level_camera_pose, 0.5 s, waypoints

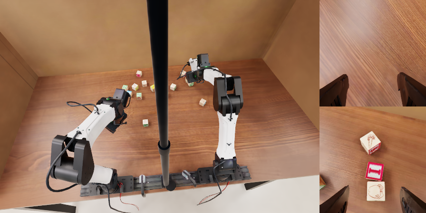R 175 823 765, -22 77 61, 94 0 34, 60. L -249 773 412, -31 92 23, 55 -2 84, 59. Camera 901, -2 83 55, 100 3 0
R544706441478577561594500534060 L438693353469592523555498584059

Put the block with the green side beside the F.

R544707443477577560594500535060 L437692353466591525557499582060
